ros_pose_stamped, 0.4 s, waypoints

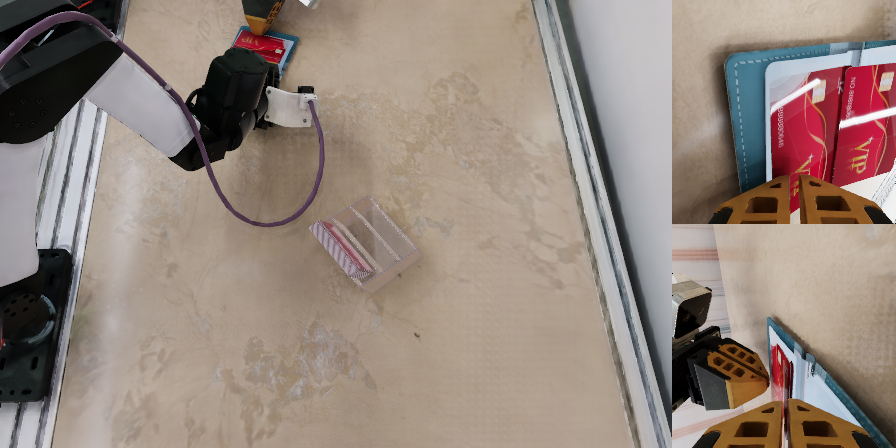R 300 79 38, 26 87 -43, -12 -41 -90, 0. L 277 191 23, -20 -64 -74, -22 -71 67, 0. Camera 382 -537 753, 2 44 -90, 100 -3 1
right_pose: {position: {x: 0.2997, y: 0.0794, z: 0.0378}, orientation: {x: -0.835, y: 0.125, z: -0.079, w: 0.530}}
right_gripper: {position: 0.0000}
left_pose: {position: {x: 0.2770, y: 0.1914, z: 0.0226}, orientation: {x: 0.922, y: -0.141, z: -0.056, w: 0.357}}
left_gripper: {position: 0.0000}

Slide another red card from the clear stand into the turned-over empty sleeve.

right_pose: {position: {x: 0.3039, y: 0.0863, z: 0.0449}, orientation: {x: -0.829, y: 0.119, z: -0.087, w: 0.540}}
left_pose: {position: {x: 0.2774, y: 0.1914, z: 0.0195}, orientation: {x: 0.924, y: -0.140, z: -0.056, w: 0.351}}
